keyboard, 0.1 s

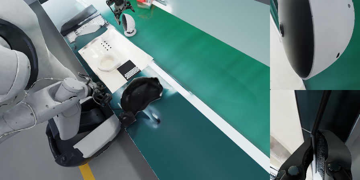R -304 609 320, 19 86 47, -69 46 -56, 3. L -142 507 793, 15 99 8, 84 -17 52, 121. Camera 625, -15 89 43, 99 16 0

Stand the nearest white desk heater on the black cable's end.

R> a1 f1 x3 L> d2 f6 s1
